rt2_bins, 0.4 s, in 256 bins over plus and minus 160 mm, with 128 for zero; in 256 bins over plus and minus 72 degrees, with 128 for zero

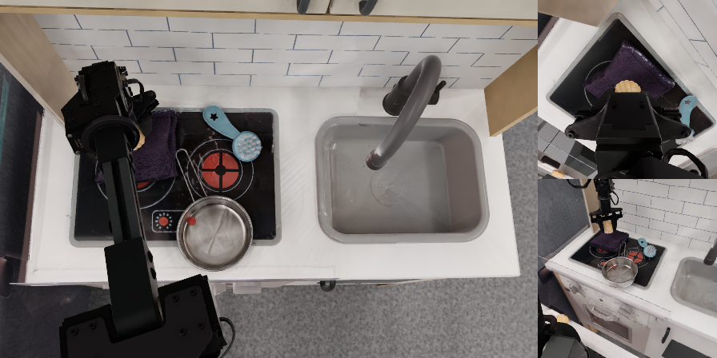R 357 127 134, 0 0 -100, 72 -69 0, 32. Camera 150 0 764, 24 -8 -97, 1 -100 8

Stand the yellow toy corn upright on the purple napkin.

0 126 129 112 128 128 128 255
